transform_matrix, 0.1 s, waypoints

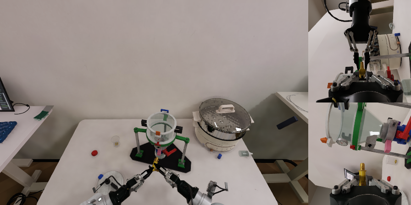R 408 -6 209, 62 78 5, 18 -7 -98, 16. L 392 11 204, 59 -79 17, 19 -7 -98, 16. Camera 100 -9 833, 76 2 -65, 2 -100 -1
right matrix: 0.766 0.176 0.618 0.408 -0.616 -0.072 0.784 -0.006 0.182 -0.982 0.054 0.209; gripper: 0.016
left matrix: -0.788 0.188 0.587 0.392 -0.606 -0.065 -0.793 0.011 -0.111 -0.980 0.165 0.204; gripper: 0.016

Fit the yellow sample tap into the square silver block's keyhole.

right matrix: 0.764 0.167 0.624 0.408 -0.620 -0.076 0.780 -0.006 0.178 -0.983 0.045 0.209; gripper: 0.000
left matrix: -0.793 0.184 0.580 0.392 -0.599 -0.065 -0.798 0.012 -0.109 -0.981 0.162 0.204; gripper: 0.000
